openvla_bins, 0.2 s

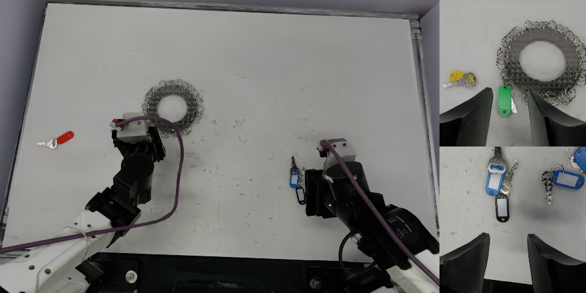R 228 113 669, -7 -22 97, 99 -12 5, 42. L -181 -40 702, -9 -84 54, 100 -9 2, 42. Camera 767, 1 -22 -97

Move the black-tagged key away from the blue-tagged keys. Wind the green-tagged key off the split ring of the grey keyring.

127 129 130 127 127 126 120 129 128 131 127 127 128 121
